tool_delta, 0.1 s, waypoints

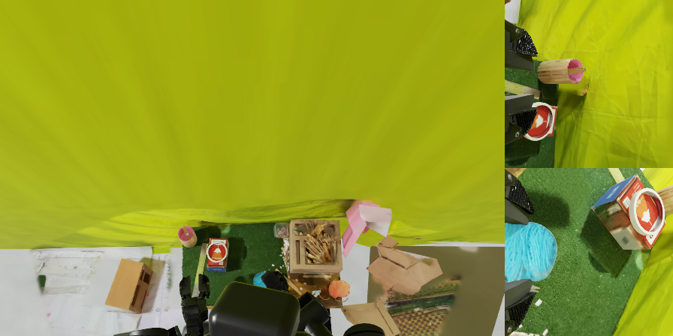R 58 1535 209, -38 79 47, 78 0 63, 62. L -192 1408 202, -13 47 87, 99 0 15, 30. Camera 1600, 1 91 41, 100 -1 0

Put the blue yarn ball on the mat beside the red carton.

R519496511501501498468 L500500500500500500501
